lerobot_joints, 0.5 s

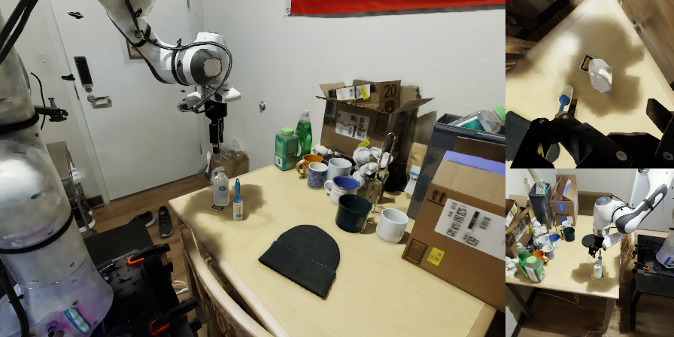R joints 7 2 19 -130 -2 133 63, 474 229 233, 1 1 -100, 59 81 1, 84. Camera 108 -485 579, 52 72 -47, 82 -58 2
{"j1.pos": 7.3, "j2.pos": 2.2, "j3.pos": 18.5, "j4.pos": -129.9, "j5.pos": -2.1, "j6.pos": 133.1, "j7.pos": 62.9, "grip.pos": 99}

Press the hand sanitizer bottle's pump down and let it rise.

{"j1.pos": 6.9, "j2.pos": -0.1, "j3.pos": 19.0, "j4.pos": -131.2, "j5.pos": -0.2, "j6.pos": 131.6, "j7.pos": 61.3, "grip.pos": 99}
